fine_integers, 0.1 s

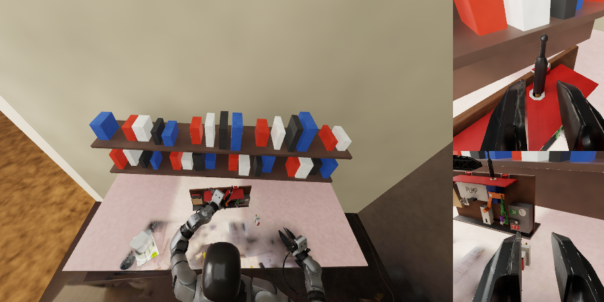R 236 -267 183, 85 53 -4, 53 -85 -1, 24. L 405 3 215, 81 -57 -14, -58 -81 -5, 24. Camera -69 12 1021, 70 1 -72, 4 -100 3
23552,-26670,18304,-19448,-5483,-18652,2359,40493,286,21477,20120,-6925,17771,2447

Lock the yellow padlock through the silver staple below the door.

23556,-26663,18313,-19438,-5499,-18655,2442,40114,680,21269,20228,-6878,17621,2532
